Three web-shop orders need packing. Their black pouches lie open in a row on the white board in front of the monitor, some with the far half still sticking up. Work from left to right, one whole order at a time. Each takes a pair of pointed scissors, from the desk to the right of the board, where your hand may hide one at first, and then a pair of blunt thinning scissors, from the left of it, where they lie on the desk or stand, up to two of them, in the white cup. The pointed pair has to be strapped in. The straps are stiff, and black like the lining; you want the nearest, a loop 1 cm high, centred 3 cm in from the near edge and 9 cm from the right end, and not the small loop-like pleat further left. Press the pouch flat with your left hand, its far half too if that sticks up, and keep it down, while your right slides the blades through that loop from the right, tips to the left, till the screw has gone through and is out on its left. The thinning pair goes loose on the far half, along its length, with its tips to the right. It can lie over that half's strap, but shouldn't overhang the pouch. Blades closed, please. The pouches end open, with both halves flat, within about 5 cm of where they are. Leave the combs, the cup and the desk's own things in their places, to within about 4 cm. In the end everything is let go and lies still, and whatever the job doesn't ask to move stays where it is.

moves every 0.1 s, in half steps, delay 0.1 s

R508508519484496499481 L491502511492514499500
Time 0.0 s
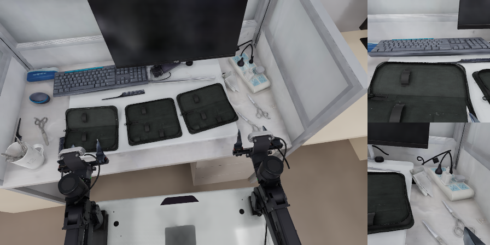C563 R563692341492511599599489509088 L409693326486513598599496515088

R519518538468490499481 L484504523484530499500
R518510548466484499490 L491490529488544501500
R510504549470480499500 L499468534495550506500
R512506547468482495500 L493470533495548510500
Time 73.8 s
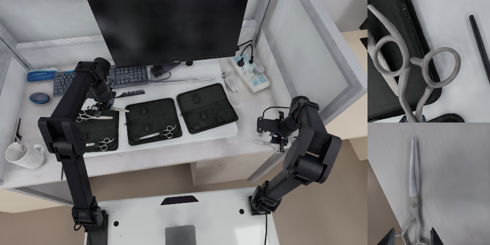C563 R590721342483599503519500598031 L424705371495600504520497598011

L550506501496484502490
L560506504496480502490
L568508504496478502490
L554508499496484500490
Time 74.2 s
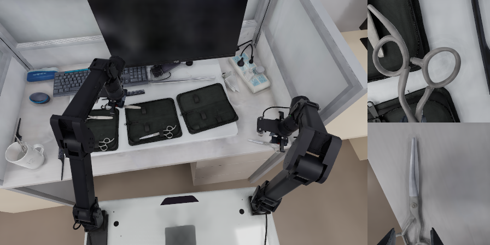C563 R590721342483599503519500598031 L436705373495600504509497600011

L548508498496482500490
L560506504498480500490
L570506504498478500490
L556508497496486502490
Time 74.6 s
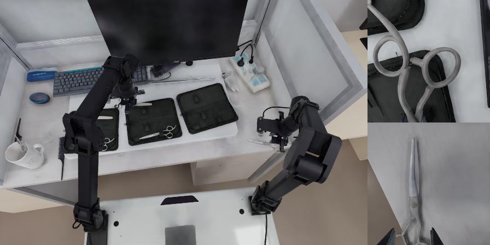C563 R590721342483599503519500598031 L448704375496600504498496600011

L551512497498484500490
L558516501500480498490
L560516505502478498490
L542534498496488502490
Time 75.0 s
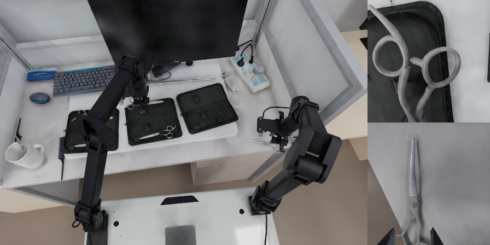C563 R590721342483599503519500598031 L460705376497600506488494599011

L515548493489494505490
L498548496491496505490
L494540497496498504490
L498522500500500502520
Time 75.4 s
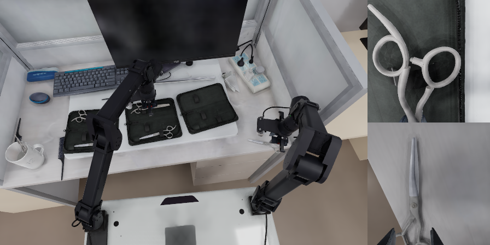C563 R590721342483599503519500598031 L464712375496600502485498599012

L498506502502500500520
L498506502500498502514
hold
L498504498
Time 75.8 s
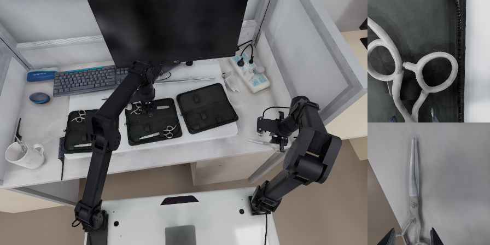C563 R590721342483599503519500598031 L464713376496600503484496599030

L497510494
L498508496
L500488498
L500468500502502500500
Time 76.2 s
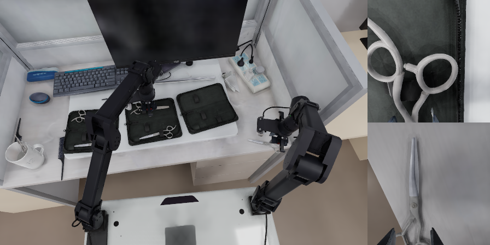C563 R590721342483599503519500598031 L463713376496600502484497599030

L500456498506502497500
L500454498508500497500
L502466500506500497500
L500484500
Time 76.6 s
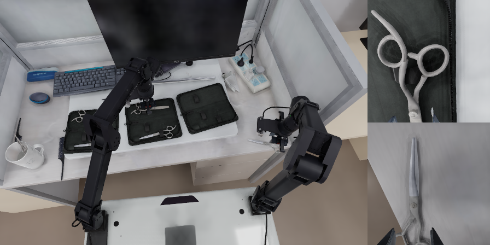C563 R590721342483599503519500598031 L463706376497600506484494598030

L500494500
L500494500
L500494500
hold
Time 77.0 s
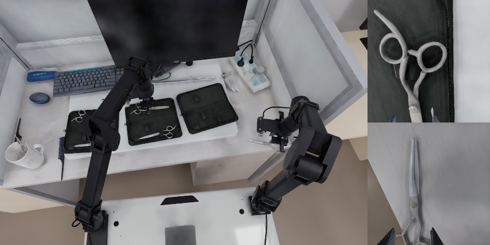C563 R590721342483599503519500598031 L463705376497600506484493598030

hold
hold
hold
hold
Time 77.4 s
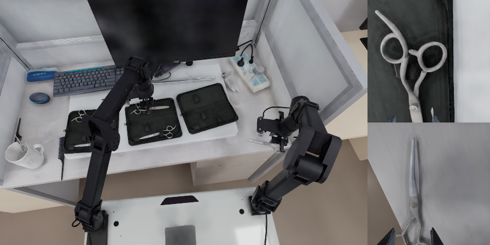C563 R590721342483599503519500598031 L463705376497600506484493598030

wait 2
R506524497500504498500 L502492500504516502500
R511548493499506494500 L502482500505532507500
R510554497501504494500 L506478505509542509500
R510548505503502494500 L508480503509544511500
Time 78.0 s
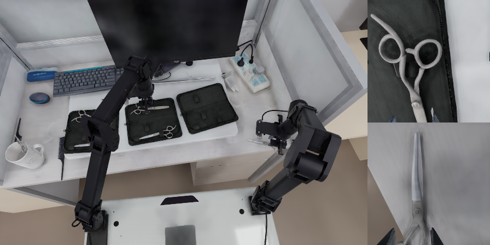C563 R591727341484599502521501598031 L463703376497600508495492600030

R507530507 L510484503509544513540
R506516505 L512488503509544515540
R504508504 L518492504507544515540
R504508502 L520494504507542515524
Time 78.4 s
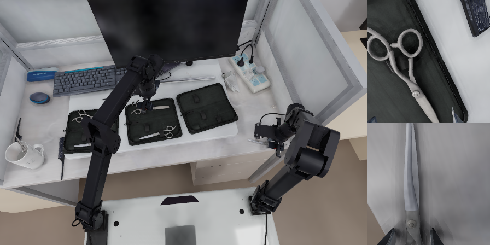C563 R591732341485599503521500598031 L465700375493599514523488597070

R502508498498502498470 L522500504507542517511
R500506496498502498470 L522506504507542517500
R501506492496502498484 L524506506507544517500
R503508490496500498488 L524504506505542516500
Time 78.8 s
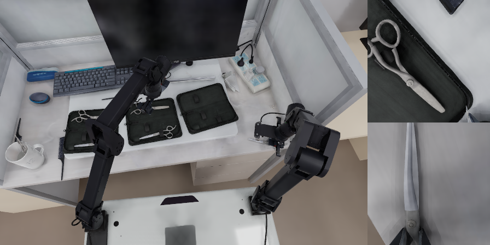C563 R592732342485599505522499598013 L470699375490598519549488586087

R503506490496500498488 L524502506505542516500
R501506490496500498488 L524506504505542516500
R501500492 L524506504505544516500
R503494494 L526504506505544516500
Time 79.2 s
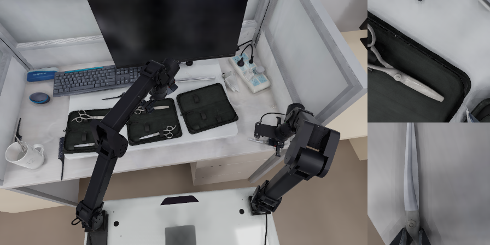C563 R592732342486599505522498598013 L474699375488596524571492570087

R503464494 L526502506507544515500
R502436498 L524504506507542515500
R502450500 L515502507505528509500
R500458496 L515494509510524505500
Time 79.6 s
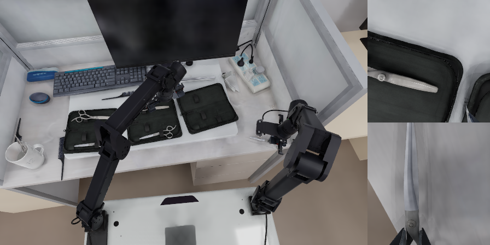C563 R592725342486599503522500598013 L478701375488595528587497549087

R500454496 L515494507512526505500
R502448500 L519496510512526505500
R502470500 L515496509510518503500
R502476498 L509496509508514503500
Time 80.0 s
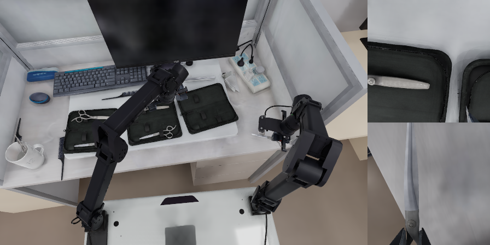C563 R592718342486599503522500598013 L481701375491594532593497535087

R502474500 L507494509508512503500
R502472500 L509494509508512501500
R502476500 L509496507508512501500
R502480500 L509496507508510501500
